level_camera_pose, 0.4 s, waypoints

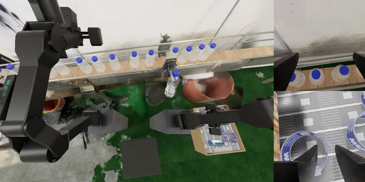R 504 738 29, 50 86 -3, -6 -1 -100, 27. L -235 345 368, -2 63 78, 100 2 1, 86. Camera 635, -2 95 31, 100 2 0
R626684257550586497494499400027 L441586342498563578600502501086

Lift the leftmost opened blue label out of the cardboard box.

R626685257550586497494499400026
